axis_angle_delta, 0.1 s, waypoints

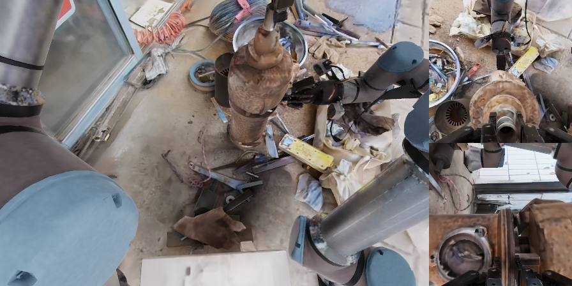R 477 -190 237, -7 100 -4, 1 4 100, 19. L 468 -108 508, 2 -20 -98, -100 -6 -1, 26. Camera 79 4 754, 41 1 -91, 2 -100 -1

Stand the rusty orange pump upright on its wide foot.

right position: 0.2 -1.9 0.2; rotation: 0.18 0.15 -0.97 0.1; gripper: 3.6
left position: 0.0 0.0 0.0; rotation: 0.90 0.36 0.24 0.1; gripper: 0.0
